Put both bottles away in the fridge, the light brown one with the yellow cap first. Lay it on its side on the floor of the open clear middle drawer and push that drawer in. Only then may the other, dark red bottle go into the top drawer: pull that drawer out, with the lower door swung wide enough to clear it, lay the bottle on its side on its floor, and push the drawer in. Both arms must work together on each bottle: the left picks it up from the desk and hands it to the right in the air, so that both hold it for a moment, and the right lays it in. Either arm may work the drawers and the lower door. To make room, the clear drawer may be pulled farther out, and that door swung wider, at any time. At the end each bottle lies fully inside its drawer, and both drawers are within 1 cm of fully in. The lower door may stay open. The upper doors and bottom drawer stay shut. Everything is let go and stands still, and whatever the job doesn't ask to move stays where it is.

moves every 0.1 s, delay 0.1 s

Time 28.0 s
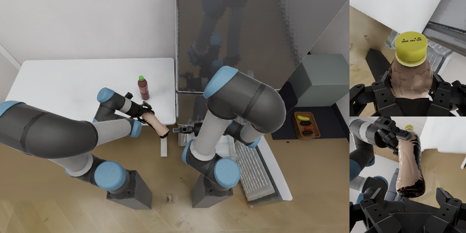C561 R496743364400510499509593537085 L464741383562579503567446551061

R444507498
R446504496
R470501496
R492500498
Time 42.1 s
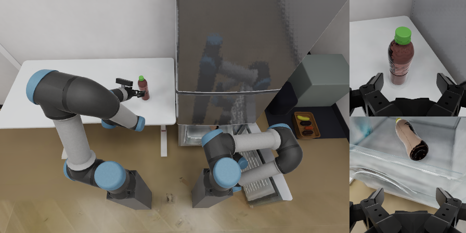C561 R594867395475563573594498534085 L444738430536565567592488462085

R499502517506496496500 L496502505503501502500
R499503517507497496500 L497501504503501502500
R499503517507496497500 L497502504
R499503516507497496500 L497501504502501501500
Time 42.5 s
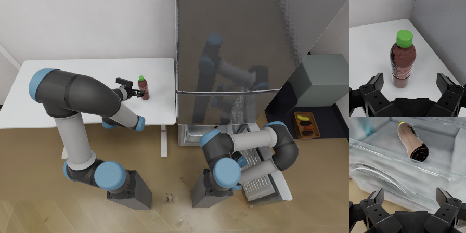C561 R594868401475559577592490538085 L444738432536563569591491460085

R499502516506496496500 L497502504502501501500
R499502516506497496500 L497501503502501502500
R499502517506496497500 L497502503502500501500
R499503517506497497500 L497501503502501501500
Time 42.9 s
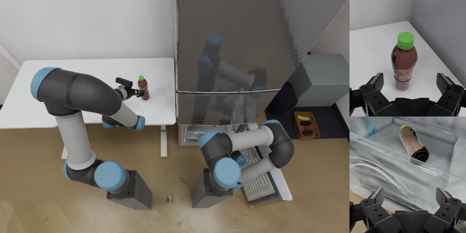C561 R595868406474554580590483541085 L443738433536562570591493459085

R499502517506496497500 L497501503502501501500
R498502516506497497500 L497501503
R498502516506497497500 L497502503502500502500
R498503516506497497500 L497502503
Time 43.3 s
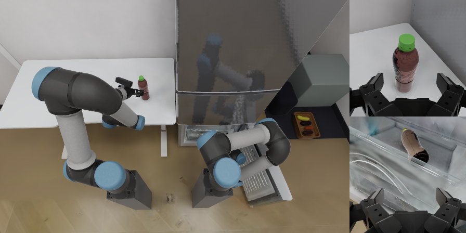C561 R595869412473549583587476543085 L443738434537560571590495457085

R499502516506497497500 L497501503502501502500
R499502516505497497500 L497501502502501501500
R498502513504498498500 L497502503
R498502511503498499500 L497502503502500501500
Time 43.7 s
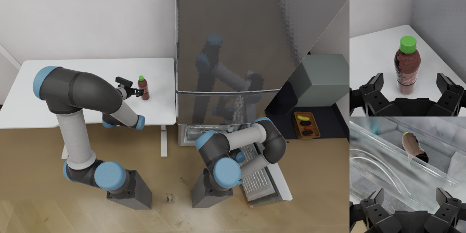C561 R596869418473545585585469544085 L442738435537559572590498456085

R498501507 L497502503
R498501505502499499500 L497502502502501502500
R498500501 L498502501
R498500498500500500500 L498502500
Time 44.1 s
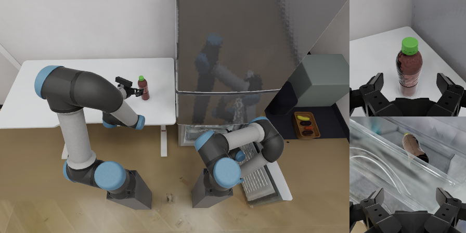C561 R596870421472543586584467544085 L442738436536557573590500456085

R498497494498500502500 L499502500
R498494492497501502500 L499502500
R499494493
R500494494498501501500
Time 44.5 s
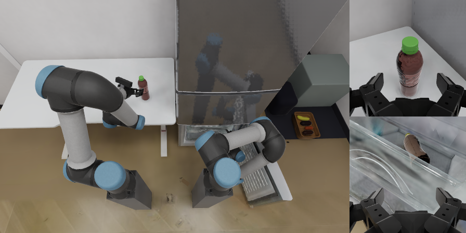C561 R595868419472544585584469544085 L441738436536557573590500455085

R501494495
R501492495498501501500
R501493496
R501493496
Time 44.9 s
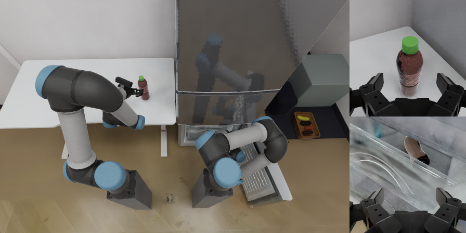C561 R595866417472546584585471544085 L441738436536557573590500455085

R501494497499501500500
R501494497
R501495498
R501495498
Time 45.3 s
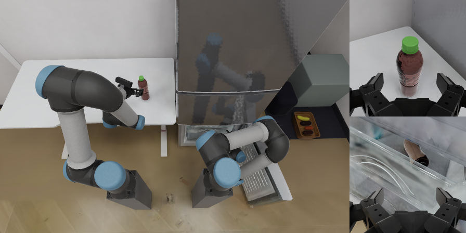C561 R595864416473546584586472543085 L441738436536557573590500455085

R501495499499500501500
R501496499
R501496499
R500497499
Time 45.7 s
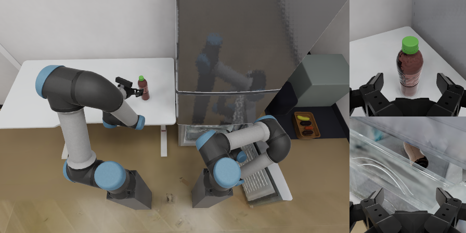C561 R595863415472547584586473543085 L441738436536557573590500455085

R500497499
R500497499
R501497499
R501496499
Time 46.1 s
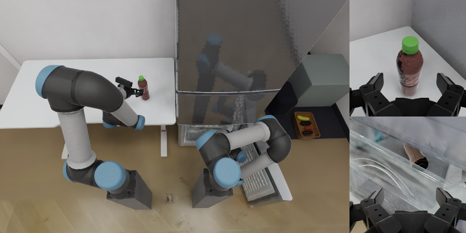C561 R595862415472547584586473544085 L441738436536557573590500455085

R501497499
R501497499499501500500
R501497499
R501496499
